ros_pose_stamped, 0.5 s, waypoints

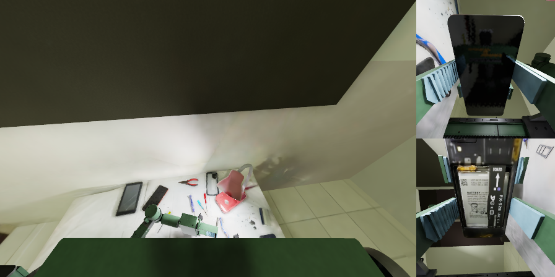R 211 -37 123, 20 98 -2, -1 -2 -100, 73. L 256 -28 122, -21 -98 1, 2 0 100, 73. Base. Camera 139 1 777, 75 0 -66, 0 -100 0
right_pose: {position: {x: 0.2115, y: -0.0374, z: 0.1234}, orientation: {x: -0.710, y: 0.073, z: -0.069, w: 0.697}}
right_gripper: {position: 0.0732}
left_pose: {position: {x: 0.2558, y: -0.0283, z: 0.1224}, orientation: {x: 0.702, y: -0.068, z: -0.081, w: 0.705}}
left_gripper: {position: 0.0729}
base: {forward: 0.0000, left: 0.0000, turn_left: 0.000}

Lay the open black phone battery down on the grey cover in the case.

right_pose: {position: {x: 0.2111, y: -0.0373, z: 0.1237}, orientation: {x: -0.710, y: 0.073, z: -0.069, w: 0.697}}
right_gripper: {position: 0.0860}
left_pose: {position: {x: 0.2557, y: -0.0281, z: 0.1190}, orientation: {x: 0.704, y: -0.068, z: -0.082, w: 0.702}}
left_gripper: {position: 0.0601}
